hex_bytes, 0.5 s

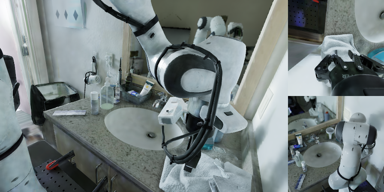R 174 329 313, 0 100 0, 38 0 92, 49. Camera 403, 4 39 92, 99 -11 0

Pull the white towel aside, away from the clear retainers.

8037F98A08008008006DB
